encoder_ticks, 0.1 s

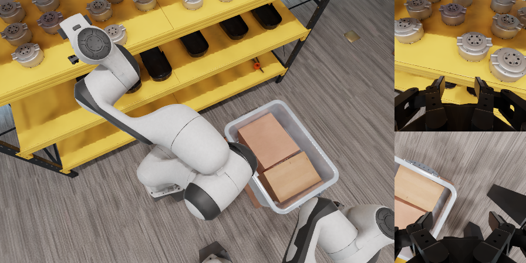R joints 17 -26 -9 -146 -4 120 26, 397 -198 280, 0 1 -100, -87 -50 -1, 85. L joints 115 -57 -8 -148 -14 136 -35, -94 653 530, -17 69 -71, 97 23 0, 46. Camera 4 -4 1167, 16 33 -93, 90 -44 0
2241,1752,1948,389,2000,3417,2346,85,3357,1403,1954,366,1888,3595,1652,46

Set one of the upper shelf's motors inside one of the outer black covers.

2241,1752,1948,389,2000,3417,2346,85,3356,1444,1904,386,1881,3618,1618,46
